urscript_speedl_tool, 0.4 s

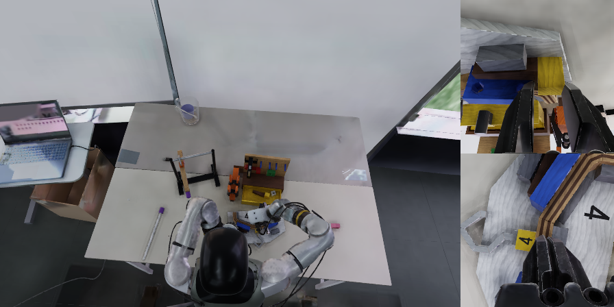R 111 1096 316, -42 90 -11, -24 0 97, 0. L 6 1097 308, 14 86 48, -96 0 28, 20. Camera 1136, 0 86 51, 100 0 0

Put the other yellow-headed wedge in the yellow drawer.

speedl(in_tool([0.002, 0.001, -0.001, 0.00, 0.00, -0.01]), a=5) # right
rq_move(255) # right
speedl(in_tool([-0.001, 0.042, -0.001, -0.05, 0.00, -0.01]), a=5) # left
rq_move(255) # left
